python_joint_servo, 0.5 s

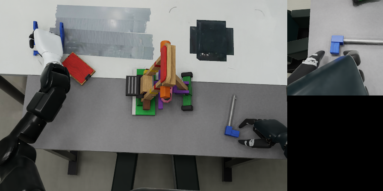R joints -11 -63 28 -17 -1 17 26, 320 -273 18, -3 72 -70, 98 -11 -16, 39, tips -10 64 197, -4 119 196, -15 81 136, -37 91 130, -58 103 126. L joints -43 35 -39 23 84 20 -36, 592 358 31, 33 25 -91, 94 -3 33, 42, tips 16 50 189, 26 144 188, 33 95 136, 54 101 128, 77 112 122. Camera 129 26 1140, 26 1 -96, 3 -100 0
right.servo_j([-0.187, -1.096, 0.489, -0.303, -0.016, 0.297, 0.446])
right.gripper.move(0.039)
right.move_thumb(-0.010, 0.064, 0.197)
right.move_index(-0.004, 0.119, 0.196)
right.move_middle(-0.015, 0.081, 0.136)
right.move_ring(-0.037, 0.091, 0.130)
right.move_little(-0.058, 0.103, 0.126)
left.servo_j([-0.754, 0.610, -0.679, 0.406, 1.474, 0.354, -0.620])
left.gripper.move(0.042)
left.move_thumb(0.016, 0.050, 0.189)
left.move_index(0.026, 0.144, 0.188)
left.move_middle(0.033, 0.095, 0.136)
left.move_ring(0.054, 0.101, 0.128)
left.move_little(0.077, 0.112, 0.122)

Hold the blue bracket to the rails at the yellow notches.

right.servo_j([-0.188, -1.058, 0.511, -0.309, -0.050, 0.318, 0.426])
right.gripper.move(0.036)
right.move_thumb(-0.010, 0.065, 0.197)
left.servo_j([-0.724, 0.542, -0.549, 0.482, 1.578, 0.274, -0.562])
left.gripper.move(0.050)
